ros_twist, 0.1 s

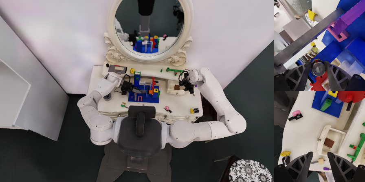R 387 -307 230, 19 10 -98, 94 28 21, 33. L 404 8 93, -23 -92 -31, 67 8 -74, 28. Camera -199 12 1242, 47 2 -88, 6 -100 1

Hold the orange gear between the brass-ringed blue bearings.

right_twist: {linear: {x: 0.000, y: 0.000, z: 0.000}, angular: {x: 0.00, y: 0.00, z: 0.00}}
right_gripper: {position: 0.033}
left_twist: {linear: {x: 0.001, y: -0.004, z: 0.000}, angular: {x: 0.00, y: 0.00, z: 0.00}}
left_gripper: {position: 0.000}
